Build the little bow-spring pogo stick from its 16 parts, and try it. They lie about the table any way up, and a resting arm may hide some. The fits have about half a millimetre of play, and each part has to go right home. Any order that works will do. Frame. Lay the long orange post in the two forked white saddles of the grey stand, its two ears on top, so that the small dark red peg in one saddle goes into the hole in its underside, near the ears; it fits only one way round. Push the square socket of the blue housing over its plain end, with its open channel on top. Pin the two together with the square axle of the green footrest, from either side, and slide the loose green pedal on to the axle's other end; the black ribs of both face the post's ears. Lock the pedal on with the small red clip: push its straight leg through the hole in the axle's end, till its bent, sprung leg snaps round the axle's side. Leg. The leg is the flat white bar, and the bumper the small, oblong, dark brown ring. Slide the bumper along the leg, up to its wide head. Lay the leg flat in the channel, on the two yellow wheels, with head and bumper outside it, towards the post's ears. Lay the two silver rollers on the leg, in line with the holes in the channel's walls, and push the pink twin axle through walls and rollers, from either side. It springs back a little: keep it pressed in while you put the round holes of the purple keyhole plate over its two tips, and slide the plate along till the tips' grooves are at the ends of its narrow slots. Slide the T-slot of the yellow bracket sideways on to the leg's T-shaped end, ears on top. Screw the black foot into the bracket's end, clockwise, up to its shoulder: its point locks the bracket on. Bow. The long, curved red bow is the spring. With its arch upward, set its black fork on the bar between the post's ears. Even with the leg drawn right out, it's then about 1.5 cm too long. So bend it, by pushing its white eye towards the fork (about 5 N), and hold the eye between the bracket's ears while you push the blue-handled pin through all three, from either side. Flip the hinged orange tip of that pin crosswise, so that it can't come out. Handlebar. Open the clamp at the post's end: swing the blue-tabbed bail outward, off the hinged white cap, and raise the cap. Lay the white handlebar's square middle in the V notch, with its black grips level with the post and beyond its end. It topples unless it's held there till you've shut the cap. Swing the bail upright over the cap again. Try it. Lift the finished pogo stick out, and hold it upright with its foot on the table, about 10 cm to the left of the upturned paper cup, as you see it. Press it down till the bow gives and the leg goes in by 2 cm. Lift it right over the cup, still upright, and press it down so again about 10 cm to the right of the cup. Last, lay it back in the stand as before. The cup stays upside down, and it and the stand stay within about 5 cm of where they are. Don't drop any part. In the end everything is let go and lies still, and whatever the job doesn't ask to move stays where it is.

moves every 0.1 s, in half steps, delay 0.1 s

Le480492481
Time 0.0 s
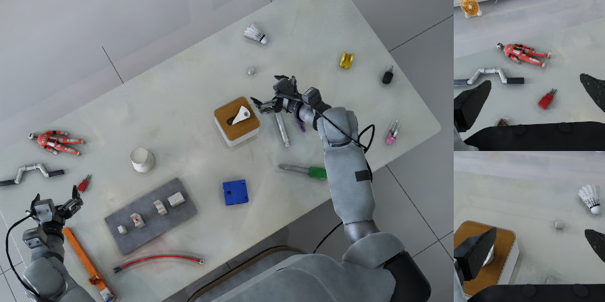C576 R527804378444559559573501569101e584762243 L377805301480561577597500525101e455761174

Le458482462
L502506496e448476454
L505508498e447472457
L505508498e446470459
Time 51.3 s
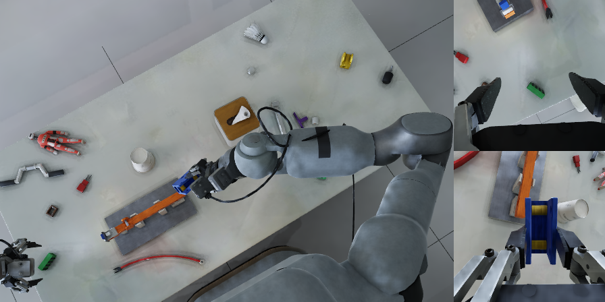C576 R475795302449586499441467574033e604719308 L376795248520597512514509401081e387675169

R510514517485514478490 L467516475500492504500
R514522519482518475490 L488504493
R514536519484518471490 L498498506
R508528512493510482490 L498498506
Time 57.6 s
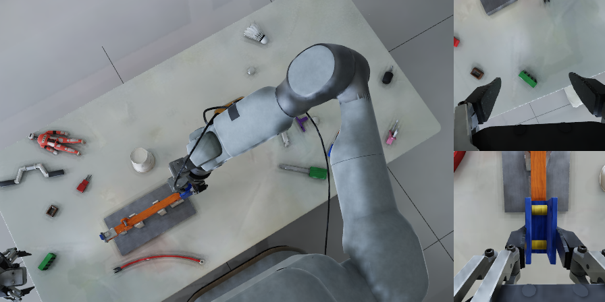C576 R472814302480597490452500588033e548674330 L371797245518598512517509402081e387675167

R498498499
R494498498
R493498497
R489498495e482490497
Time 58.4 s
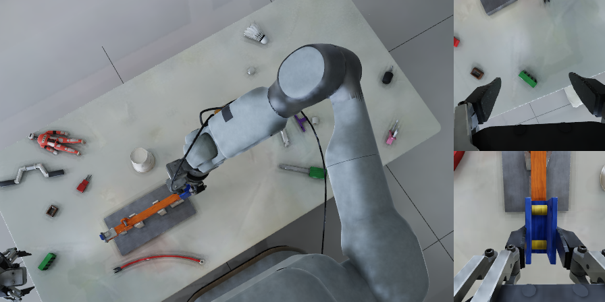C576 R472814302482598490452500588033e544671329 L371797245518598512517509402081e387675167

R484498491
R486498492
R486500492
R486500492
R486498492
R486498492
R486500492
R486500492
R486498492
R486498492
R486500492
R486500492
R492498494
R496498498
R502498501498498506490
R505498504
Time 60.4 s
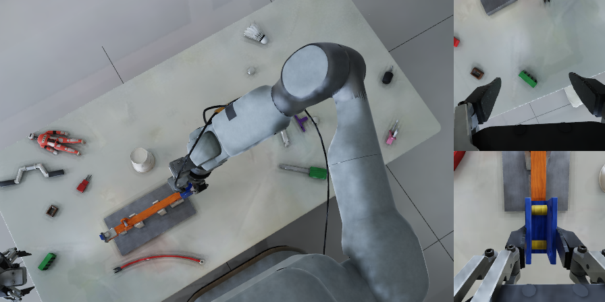C576 R472814302480597489452500587033e545671329 L371797245518598512517509402081e387675167

R495498496
R490498493
R486498492
R484496491
R484498491
R484500491
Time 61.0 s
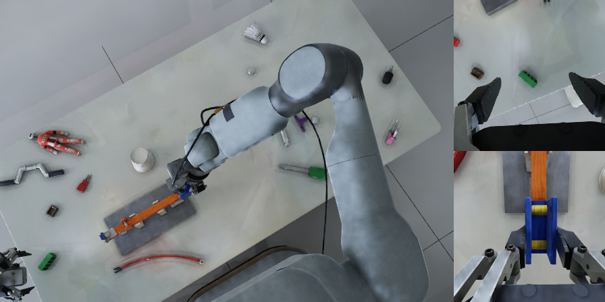C576 R471814301480598490451500587033e544671329 L371797245518598512517509402081e387675167

R488500493
R490498493
R490498493
R490498493
R490498493
R492498494
R492498494
R490498493
R490498493
R492498494
R492498494
R492498494
R492498494
R492502494
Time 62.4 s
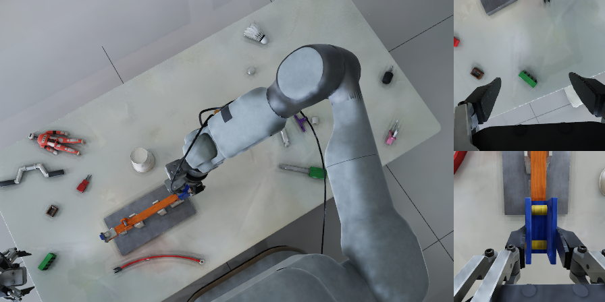C576 R470814301481598490452500588033e543672328 L371797245518598512517509402081e387675167

R494504498
R493504497
R490504493
R490504493
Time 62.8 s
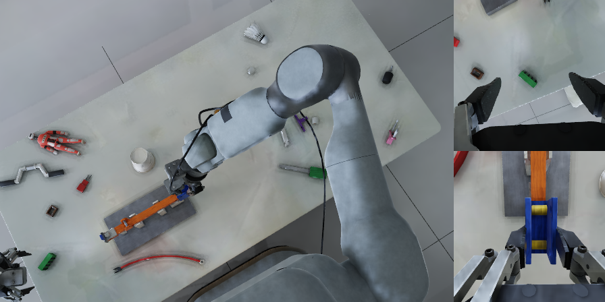C576 R470814301481598489452500588033e543672328 L371797245518598512517509402081e387675167

R491504496
R492504494
R492504494
R493504495
R493502495
R493502497
R493502497
R493504495
R493504495
R494502498
R494502498
R495502496
R495502496
R493504495
R493504495
R488504493
R484504491
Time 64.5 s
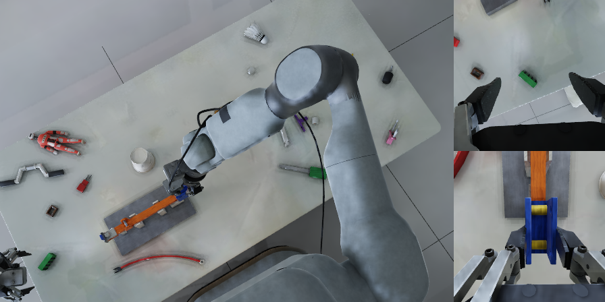C576 R469814300481598489452500588033e542672328 L371797245518598512517509402081e387675167

R480504487
R476504485
R470504483
R467504479
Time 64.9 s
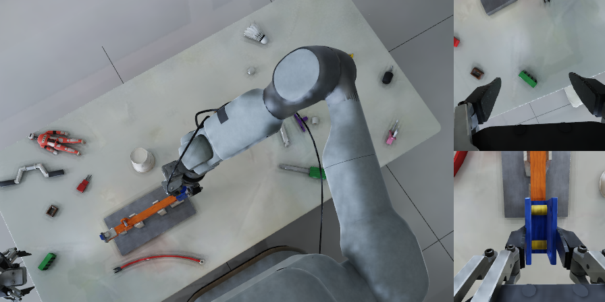C576 R469814300482598490452500588033e542672328 L371797245518598512517509402081e387675167

R467504479
R500500500500500500490
R500500500
hold
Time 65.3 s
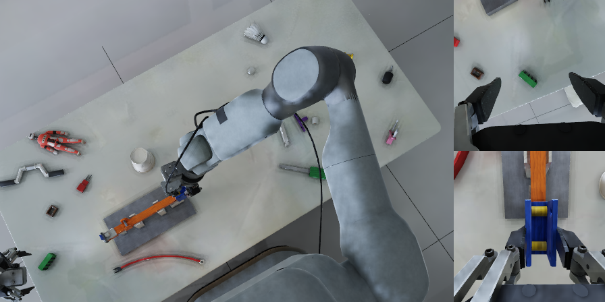C576 R468814300482598490452500588033e541672328 L371797245518598512517509402081e387675167

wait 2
R503498503499500502490
R503498503
R503500503498500504490
R503502503
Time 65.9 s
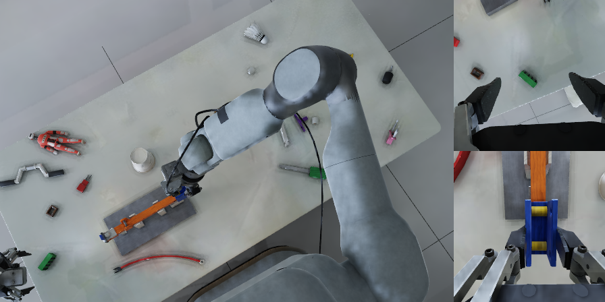C576 R468813300480597489452500588033e542672328 L371797245518598512517509402081e387675167

R499502502
R492502499
R492502499
R489500495
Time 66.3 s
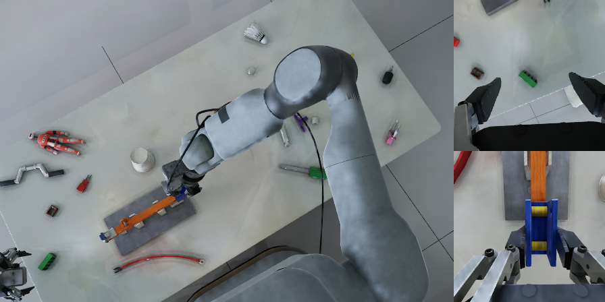C576 R468814300480597489452500588033e542673328 L371797245518598512517509402081e387675167

R485500494
R485500494
R492498499
R496498500
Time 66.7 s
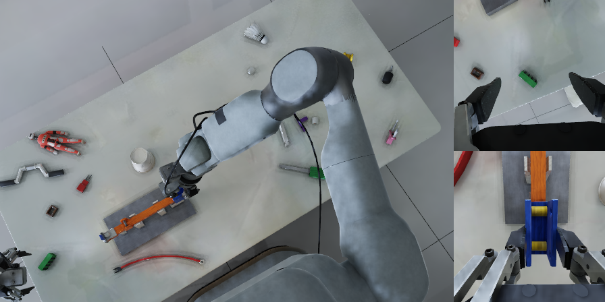C576 R466814299480597489452500588033e541673328 L371797245518598512517509402081e387675167

R496498500
R496498500
R496498500
R496498500
R496498500
hold
R493498497
R487498494
R489500495
R487498494
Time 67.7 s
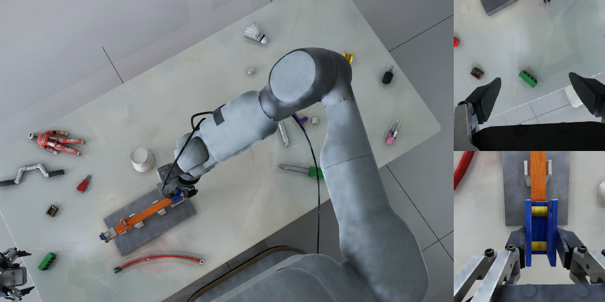C576 R465814298480597489452500588033e540673328 L371797245518598512517509402081e387675167

R485498494
R485498494
R489496495
R494498499
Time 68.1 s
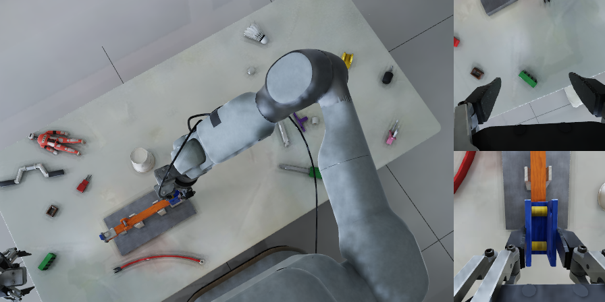C576 R464814297481598489452500588033e538674327 L371797245518598512517509402081e387675167

R494498499
R496498500
R496498500
R496498500
R496498500
R496498500
R496498500
R496498500
R496498500
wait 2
R493498497
R487498494
R483498493
R482498492
R487500494
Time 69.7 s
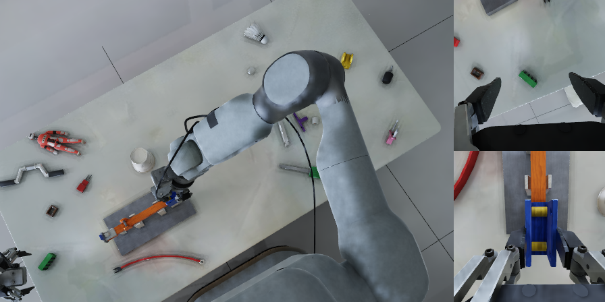C576 R461813296480597489452500588033e537674327 L371797245518598512517509402081e387675167

R487502494
R493502497
hold
hold
